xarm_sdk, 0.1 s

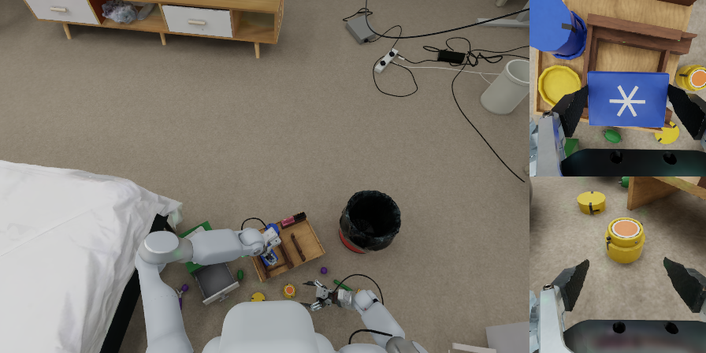R 293 -162 43, 23 83 -50, 96 -27 0, 85. L 451 -21 163, 13 -25 -96, -86 -51 2, 86. Camera 46 -5 1562, 50 0 -87, -3 -100 -1
right.set_servo_cartesian([292.8, -162.3, 43.1, -179.8, -59.9, 74.4])
right.set_gripper_position(718)
left.set_servo_cartesian([450.8, -20.8, 163.2, 179.0, -16.1, -59.0])
left.set_gripper_position(723)

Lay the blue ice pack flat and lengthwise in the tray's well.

right.set_servo_cartesian([292.6, -162.5, 43.0, -179.6, -59.9, 74.2])
right.set_gripper_position(724)
left.set_servo_cartesian([458.0, -30.5, 154.2, 179.4, -15.9, -62.6])
left.set_gripper_position(382)
